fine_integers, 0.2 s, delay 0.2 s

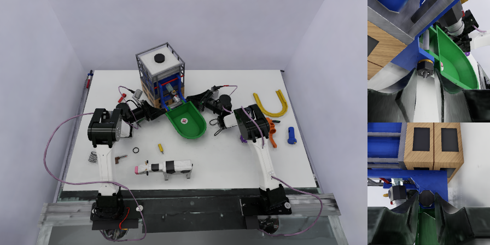R 530 -12 60, 59 81 1, 1 0 -100, 22. L 452 133 66, 51 -86 -1, -60 -36 72, 25. Camera -169 60 981, 52 -3 -86, -3 -100 2
53034,-1198,5971,-15092,4895,-5039,2187,45247,13310,6577,16587,-2010,10053,2505

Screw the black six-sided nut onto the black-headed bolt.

53039,-1199,5985,-15095,4900,-5036,0,44981,13221,6735,16510,-5038,12660,0
